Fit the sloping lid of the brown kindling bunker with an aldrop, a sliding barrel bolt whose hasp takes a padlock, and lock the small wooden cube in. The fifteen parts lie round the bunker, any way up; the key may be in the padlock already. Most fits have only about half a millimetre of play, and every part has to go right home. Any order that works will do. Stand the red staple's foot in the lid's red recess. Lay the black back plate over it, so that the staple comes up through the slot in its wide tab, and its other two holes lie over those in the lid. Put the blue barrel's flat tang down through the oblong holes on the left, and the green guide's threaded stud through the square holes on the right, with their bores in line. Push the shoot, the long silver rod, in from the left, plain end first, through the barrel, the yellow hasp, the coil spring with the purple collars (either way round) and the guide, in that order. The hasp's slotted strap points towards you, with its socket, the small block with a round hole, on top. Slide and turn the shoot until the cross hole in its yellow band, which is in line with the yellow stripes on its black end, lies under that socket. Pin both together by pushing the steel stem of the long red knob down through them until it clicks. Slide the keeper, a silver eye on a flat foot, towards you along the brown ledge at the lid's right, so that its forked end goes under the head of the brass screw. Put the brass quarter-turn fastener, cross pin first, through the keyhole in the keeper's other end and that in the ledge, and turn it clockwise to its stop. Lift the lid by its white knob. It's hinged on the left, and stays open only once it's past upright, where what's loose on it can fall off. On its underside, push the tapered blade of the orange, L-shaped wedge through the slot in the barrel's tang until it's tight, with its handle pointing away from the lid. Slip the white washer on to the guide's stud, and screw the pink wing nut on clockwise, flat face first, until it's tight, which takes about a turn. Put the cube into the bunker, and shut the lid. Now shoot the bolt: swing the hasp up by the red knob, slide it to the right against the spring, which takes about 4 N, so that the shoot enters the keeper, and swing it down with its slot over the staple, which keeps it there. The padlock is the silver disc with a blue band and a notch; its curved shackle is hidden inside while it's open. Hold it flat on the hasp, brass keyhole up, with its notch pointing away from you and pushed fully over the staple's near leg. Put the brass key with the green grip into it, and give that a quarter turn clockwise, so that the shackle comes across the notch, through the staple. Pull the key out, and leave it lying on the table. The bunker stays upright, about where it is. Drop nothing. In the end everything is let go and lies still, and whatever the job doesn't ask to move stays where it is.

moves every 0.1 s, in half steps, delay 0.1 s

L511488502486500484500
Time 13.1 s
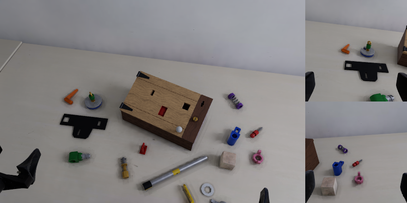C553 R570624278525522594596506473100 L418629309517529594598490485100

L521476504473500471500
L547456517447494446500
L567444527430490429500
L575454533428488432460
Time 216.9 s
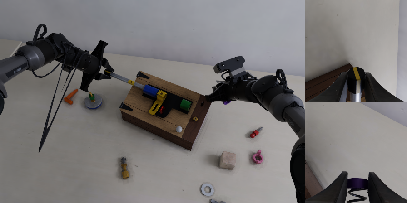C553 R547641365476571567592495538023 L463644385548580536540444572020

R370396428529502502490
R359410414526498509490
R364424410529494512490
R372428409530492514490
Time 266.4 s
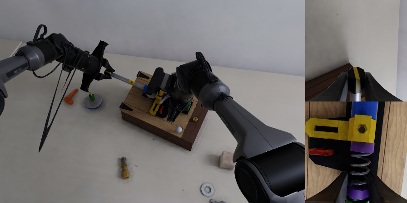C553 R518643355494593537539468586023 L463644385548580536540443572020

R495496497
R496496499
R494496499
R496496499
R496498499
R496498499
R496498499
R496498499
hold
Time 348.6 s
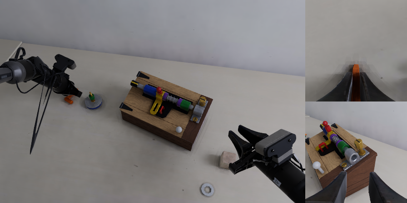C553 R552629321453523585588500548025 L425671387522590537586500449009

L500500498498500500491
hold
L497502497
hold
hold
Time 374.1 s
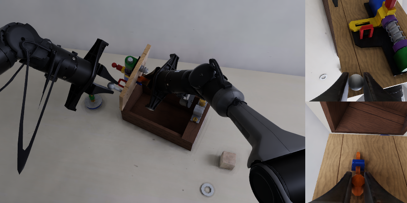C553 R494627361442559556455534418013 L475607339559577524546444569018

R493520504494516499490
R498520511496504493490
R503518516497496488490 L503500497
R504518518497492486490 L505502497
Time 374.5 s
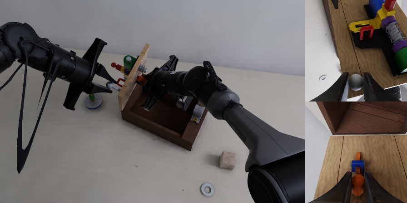C553 R493626361445561557453534418013 L474607340558578525545444569018

R506520517497492488490 L509502496
R505522515498498492490 L511502494
R507522515 L513502493
R507522515 L515502493
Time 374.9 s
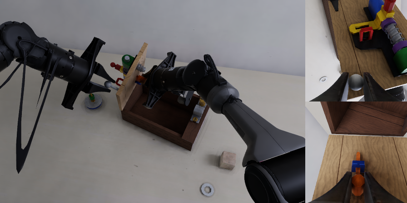C553 R493626361444563554458534416013 L473607340557578526545444569018

R507522515 L515502493
R507522515 L515502493
R507522515 L515502493
R507522515 L515502493
R507522515 L515502493
R507522515 L515502493
R507522515 L515502493
R507522515 L515502493
R507522515 L515502493
R507522515 L515502493
R501512506500502498490 L515502493
R496502499500498500490 L515502493
R496502499500500500514 L515502493
R496504501500500500509 L515502493
R496504501500500500506 L515502493
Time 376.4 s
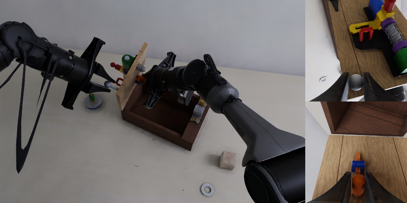C553 R493626361444563554458535416023 L473607340557578526545444569018

L511502496
L509502496
L505502497
R514490491 L503502497
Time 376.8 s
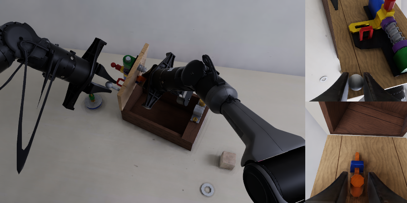C553 R493627361444564554458534416022 L474607340558578525546444569018

R527478482
R529472475
R531470475
R522480481
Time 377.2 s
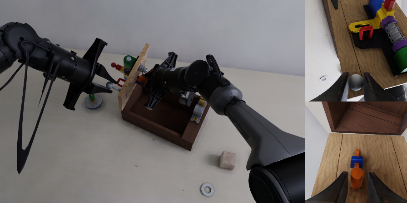C553 R495623359444563554458536416022 L475607340558578525546444569018

R516492486
R510498490
R509500492
R509498492
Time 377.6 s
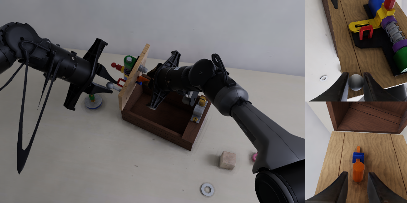C553 R496622358444563554458536416022 L475607340558578525546444569018

R509498492
R507498494
R505498497
hold
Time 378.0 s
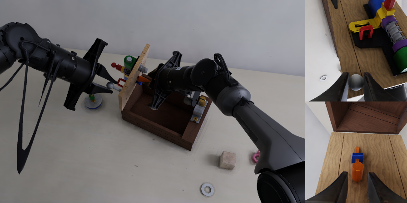C553 R497622358444563554458535416022 L475607340558578525546444569018

hold
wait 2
L483498508502496502500
L466496515504492501500
L441496529507484505500
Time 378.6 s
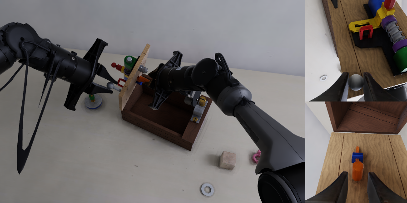C553 R497622358444563553459534416022 L475607340558577525545444569018

L415498543510476510500
L394504558512470516500
L383512566512466520500
L391518564508470517500
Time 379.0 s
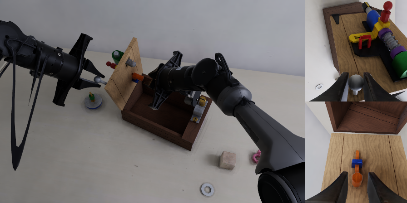C553 R497622358444563553459534416022 L462607347551578535538442572018

L404524559504476511500
L430524546501486506500
L450522533498494500500
L470514521
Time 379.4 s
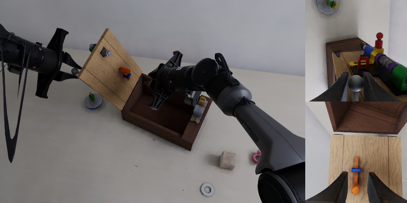C553 R497622358444563553458534416022 L447611356542580543530443576018

L484508510497504497500
L496500499498506498500
L499498496498506498500
hold
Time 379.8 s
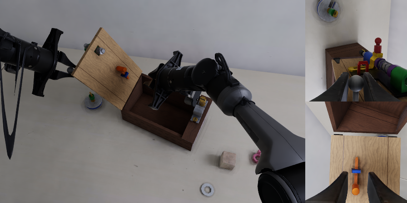C553 R497622358444563553458534416022 L445612358543579542529443577018

hold
hold
hold
hold
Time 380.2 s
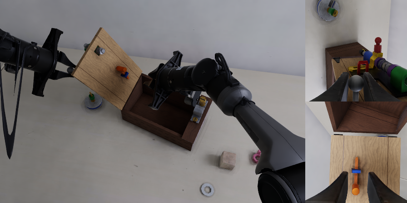C553 R497622358444563553458534416022 L445612358544579542529443577018

hold
hold
hold
hold
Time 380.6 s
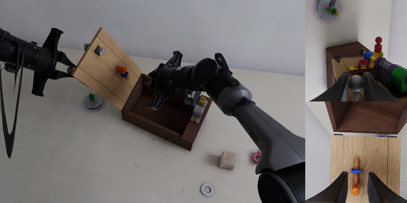C553 R497622358444563553458534416022 L445612358544580541530444577018

R511484485499498496500 L500498500500502502516
R520468471499496494500 L500498500500502502516
R537508435496482472500 L492482493502500500510
R549556406492470453500 L484462491506496499500
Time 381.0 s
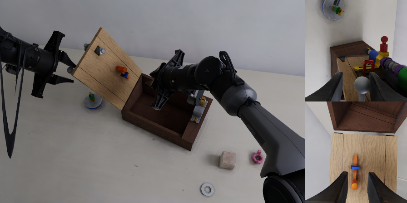C553 R500618353445566552462535415022 L445614357544581538532446578033

R561600383487458437532 L481454488506496499500
R569614375484452434532 L483450485506498499500
R575606372484448436519 L489460488
R579598371483444440500 L494470493
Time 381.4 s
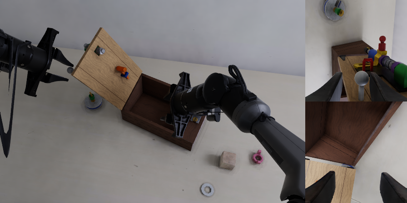C553 R512635334461586534495535406053 L443610355544581538532446578033

R583588370482442443500 L498478498
R586582367480442443500 L498478500506496499500
R590574368479442447500 L498478500506496499500
R591568372477442450500 L498482500
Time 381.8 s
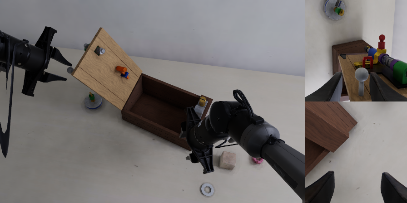C553 R526648312482597515532520407053 L442609354544581539533445577033

R577562393479450459500 L500488500
R563560413481458467500 L500496500
R535554452490474480500
R514550479496484491500
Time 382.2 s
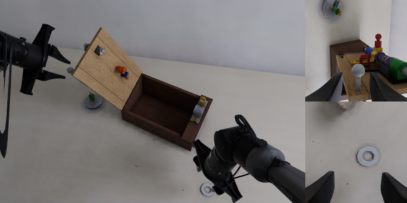C553 R538657296499600501554501416053 L442607354544580540531444577033

R502534498502492498500
R497522503502494500500
R497514503
R498510500
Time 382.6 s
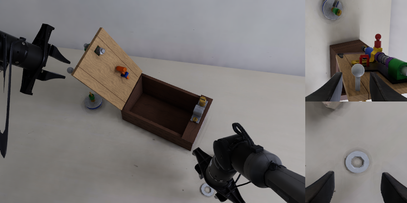C553 R539660296500600502555502416053 L442607354544580540531444577033

R498510498
R498510498
R498508498
R498506500
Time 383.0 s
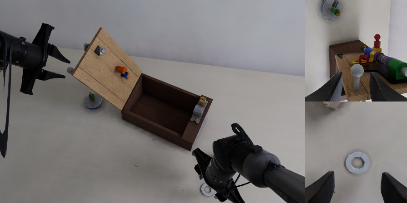C553 R539661296500600502556501417053 L442607355544580541531444577033

hold
hold
hold
hold
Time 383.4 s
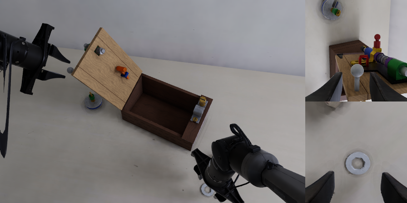C553 R538662296500600502557501418053 L442607355544580541531444577033

R502516502498504502500
R505532505499508506500
R505542505499508506500
R503542505499508506500
R499536504499506504500
